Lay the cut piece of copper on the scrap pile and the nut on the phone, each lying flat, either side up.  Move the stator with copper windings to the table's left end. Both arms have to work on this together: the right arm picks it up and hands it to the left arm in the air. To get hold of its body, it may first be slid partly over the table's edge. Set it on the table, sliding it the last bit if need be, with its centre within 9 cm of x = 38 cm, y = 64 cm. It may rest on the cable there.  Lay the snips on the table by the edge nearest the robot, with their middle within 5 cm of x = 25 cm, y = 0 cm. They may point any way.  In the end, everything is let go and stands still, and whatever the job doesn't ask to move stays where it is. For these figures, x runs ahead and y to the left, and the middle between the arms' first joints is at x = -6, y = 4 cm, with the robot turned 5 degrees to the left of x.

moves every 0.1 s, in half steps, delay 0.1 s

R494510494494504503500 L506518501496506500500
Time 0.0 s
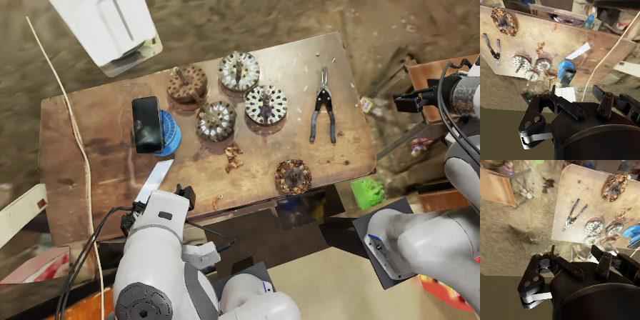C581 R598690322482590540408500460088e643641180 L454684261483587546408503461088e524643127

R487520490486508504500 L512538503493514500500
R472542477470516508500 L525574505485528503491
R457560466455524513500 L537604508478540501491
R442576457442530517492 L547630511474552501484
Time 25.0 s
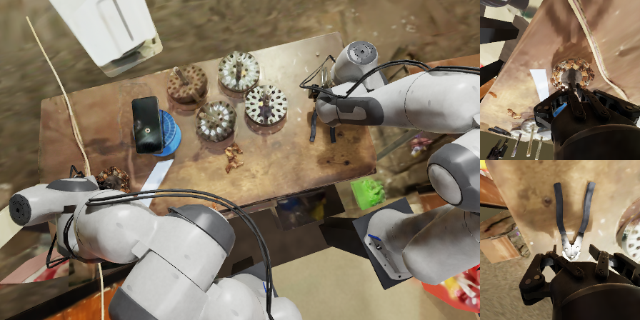C581 R572776346501600500400501508080e599626271 L391766274513596524413500549016e474632228

L490522485
L492520486
L494516490
L499508495
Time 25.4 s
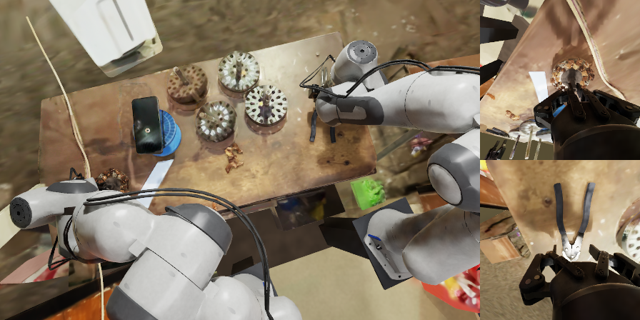C581 R572776346501600499400501508080e599626271 L390767273513596525412500547016e473633229

L501504498
L501504498
L501504498
L501504498500500500527
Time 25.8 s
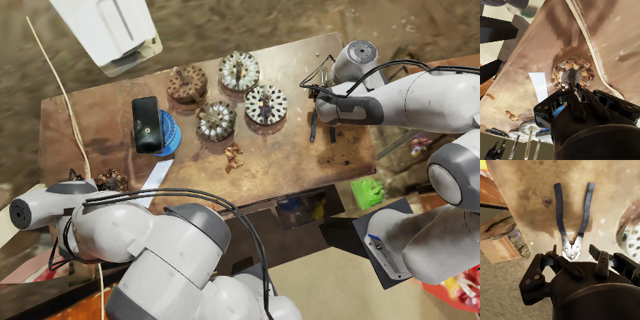C581 R572776346501600499400501508080e599626271 L390768272513596525412500547016e472633229

L501504498500500500527
L501504498500500500527
L508510493498502499518
L514514487497502498509
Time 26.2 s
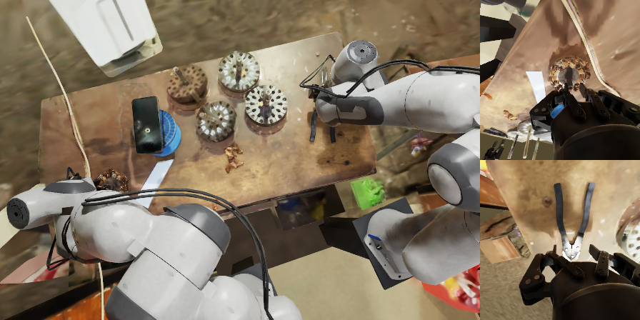C581 R572776346501600499400501508080e599626271 L388766274512596526412498547038e472633229

L514514487
L513514489
L510512490
L506508494
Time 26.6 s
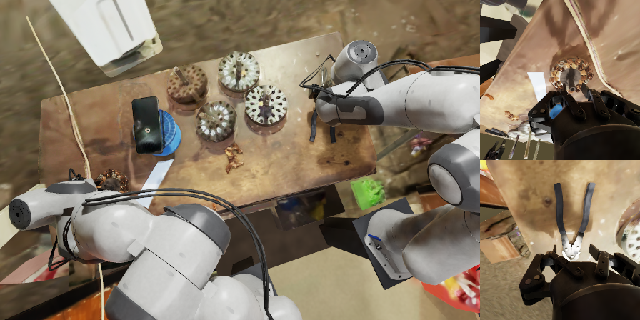C581 R572776346501600499400501508080e599626271 L389768273513596526412499547043e472633229

L502504497
hold
hold
R499516502500498500500 L498480499
R497530505500494500500 L501460498
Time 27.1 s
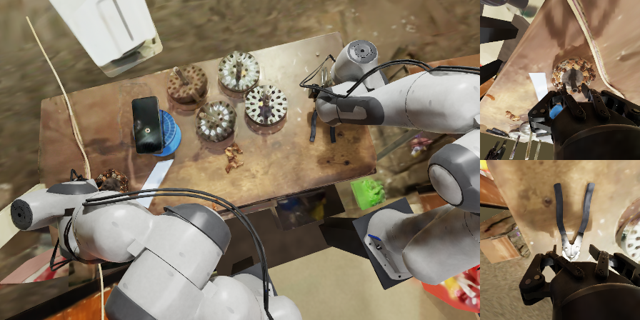C581 R572776346501600499400501507080e599626271 L390768272513596525412500547043e472633229

R496542507 L504426500
R495552509 L509396501
R493554512 L515390502
R488554516 L525398501503494495500
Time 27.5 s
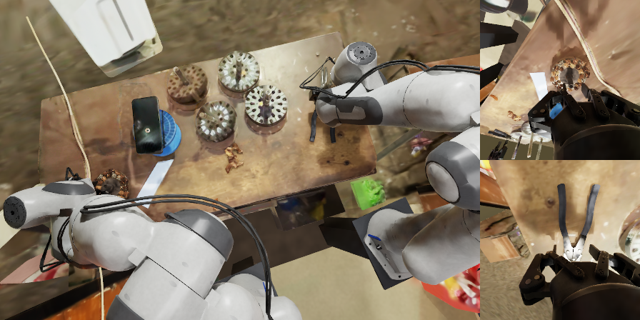C581 R574778344502600498400502505080e598626272 L388761272511597523413498549043e474630225

R487542518 L530430497502494492500
R484532519504502505500 L531460495501494491500
R483524520504502505500 L527480493498496492500
R484518519505502503500 L524490495498496492500
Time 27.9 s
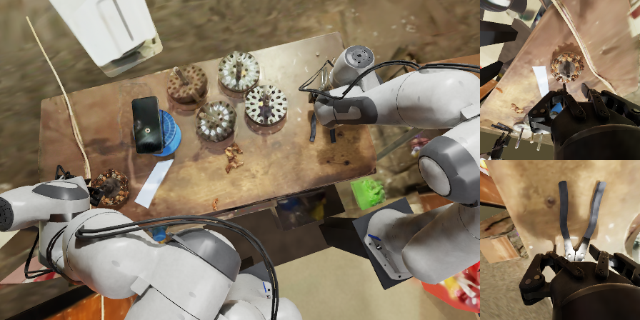C581 R574782344502600498400502504080e597628275 L389751273510596525413496549043e477626219

R486518520 L521492496498496492500
R484518519 L518490497498496492500
R486518515 L515490497499496495500
R491514511 L510490499
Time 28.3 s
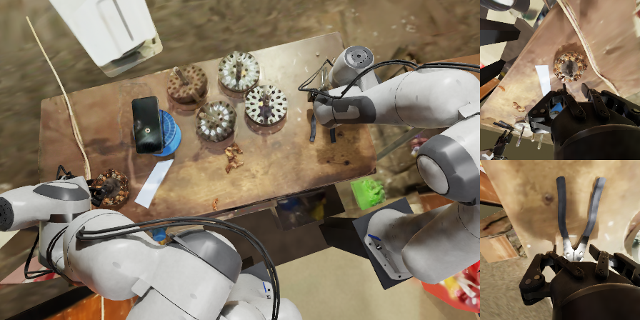C581 R573783345501600499400501505080e596629276 L391751272512596524412499548043e477625218

R496510507 L504492500
R501502503 L503496499
hold
R501494498
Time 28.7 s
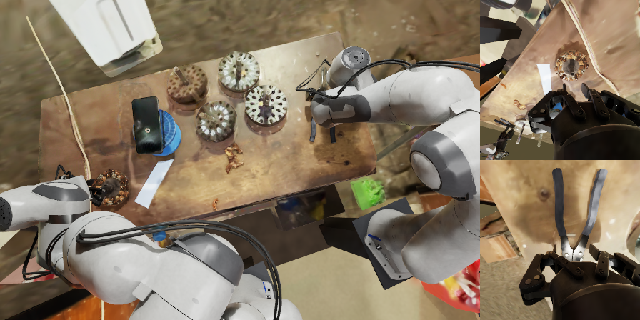C581 R572785347501600500400501505080e595631278 L392750272513596525412500547043e478625217

R501494498
R499494497
R500494496
R500494496
R500494496
R500494496
R500496496
R500496496
R501498494
R501498494
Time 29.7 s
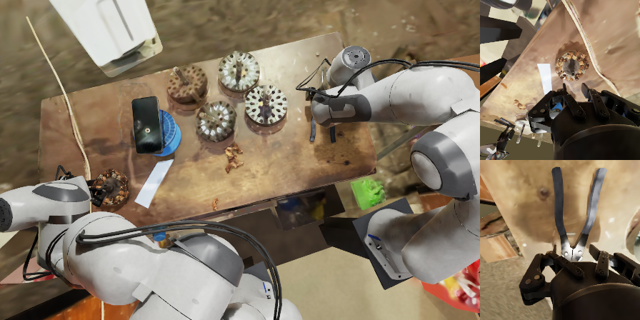C581 R572785347500600500400500505080e595630277 L392750272513596525412500547043e478625217

R503500495
R502500497
hold
hold
hold
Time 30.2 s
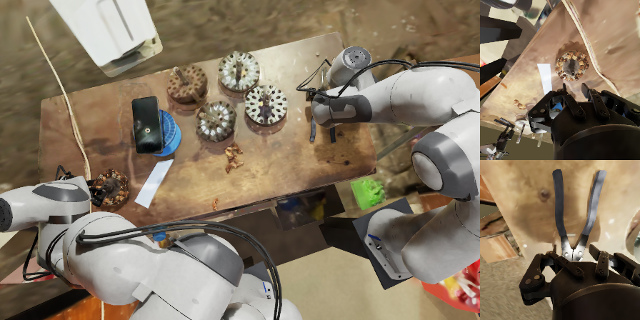C581 R572784347500600500400500505080e595630277 L392750272513596525412500547043e478625217

hold
R500500500500500500460
R500500500500500500460
R500500500500500500460
R500500500500500500460
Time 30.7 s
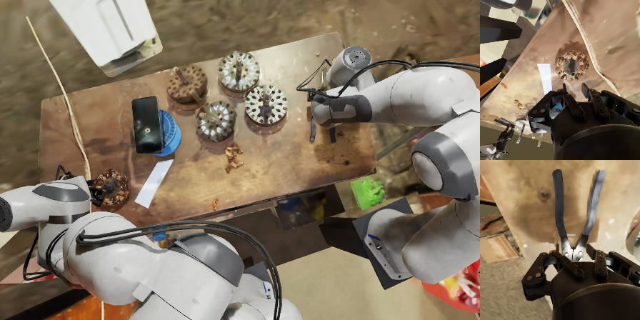C581 R572784347500600500400500505064e595630277 L392750272513596525412500547043e478625217

R500500500500500500460
R501502498500500500460
R501502498500500500460
R501502498500500500460
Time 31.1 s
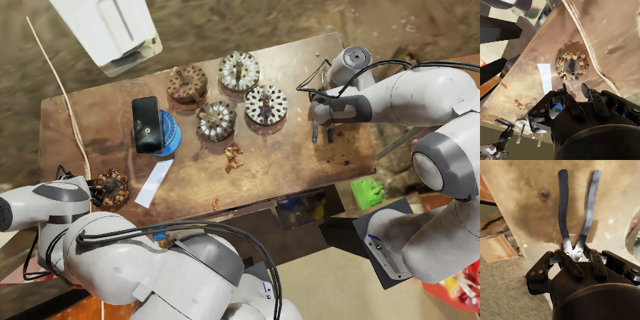C581 R572784347500600500400500505049e595630277 L392750272513596525412500547043e478625217

R501502498500500500460
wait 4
R498480492500504500490 L520504498497498501500
R495458485500508500490 L541508494493496500500
R484428463500518500490 L584512486487488502500
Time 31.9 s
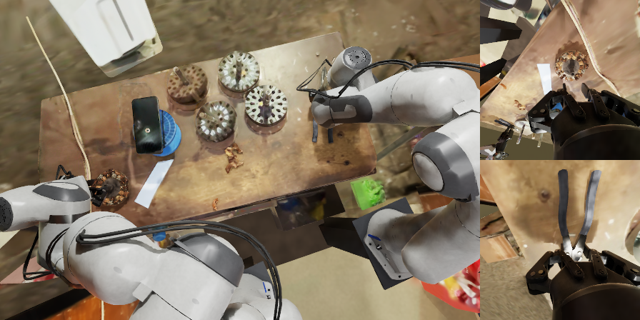C581 R572784346500600500400500506049e596629276 L392750272512596524412500547043e478624217

R473398447500528500490 L626514483483482502500
R459404419500546500490 L664512477481476501500
R453418394500560500490 L686508474481474501500
R451446374500570500490 L698508469482472499500
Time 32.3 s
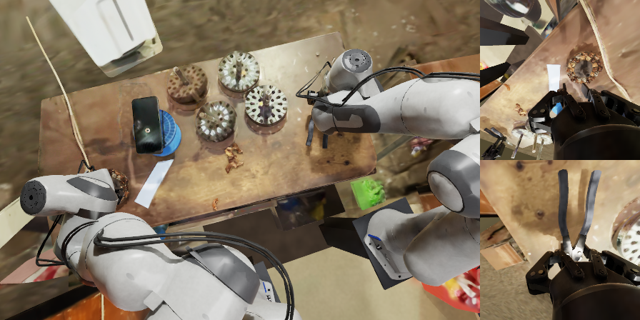C581 R568776338500600499402500521049e598624268 L405755270508599511409502542043e483621212

R451468365501574498490 L702508467485472498500
R451480365501578498490 L701508464485470498500
R448482370504578498490 L698510465485470498500
R443484375506578501490 L696510466484470500500
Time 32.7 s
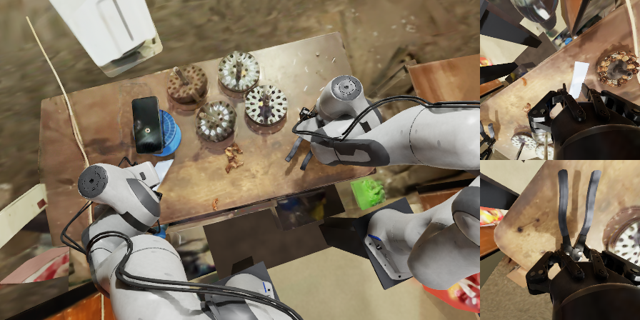C581 R560773317501600497416503554049e602619257 L431757266505600499405505531043e487617198

R440482377508578502490 L691512465483470502500
R438486383508578502490 L683520463478472501500
R440488389508576502490 L675528461477472500500
R452512423507558504490 L639552463482478499500
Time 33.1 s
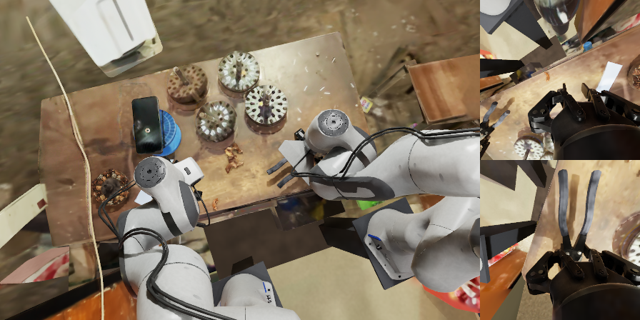C581 R553774297502600497443504582049e603618251 L458761264504599490402505519043e490615191

R464538454507542504490 L605576466487484499500
R478548487505528503490 L567588472492488498500
R484554504503520502490 L541598477495490497500
R481548512503514502490 L522590483496492500500
